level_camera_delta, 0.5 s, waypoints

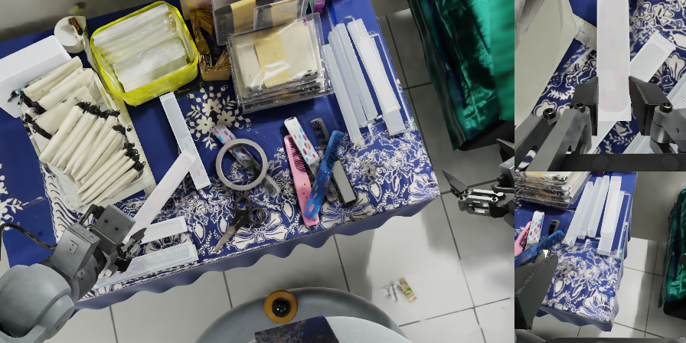R 328 963 217, -40 61 68, 87 2 49, 98. L -208 1103 123, 31 85 44, 83 -1 -56, 27. Camera 1153, 0 98 20, 100 0 0

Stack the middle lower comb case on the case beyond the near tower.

L447503478501536501473
